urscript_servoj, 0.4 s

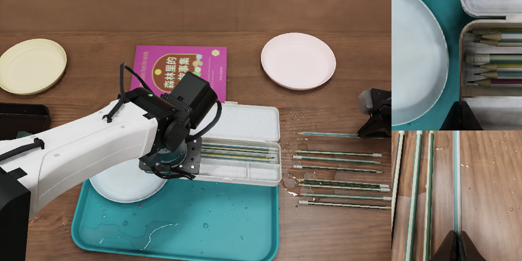R joints -24 139 109 -72 -34 -115, 414 -331 42, 5 58 -81, 100 -5 3, 5. L joints -35 103 70 -47 -8 -31, 312 61 92, 23 1 -97, -6 -100 -2, 2. Camera 1 -14 729, 52 5 -85, 4 -100 -4
servoj([-0.4206, 2.4313, 1.8975, -1.2650, -0.5861, -2.0120]) # right
rq_move(240) # right
servoj([-0.6145, 1.7940, 1.2257, -0.8150, -0.1456, -0.5348]) # left
rq_move(249) # left

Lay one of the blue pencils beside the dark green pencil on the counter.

servoj([-0.4206, 2.4646, 1.8421, -1.2120, -0.5713, -2.0093]) # right
rq_move(250) # right
rq_move(255) # left
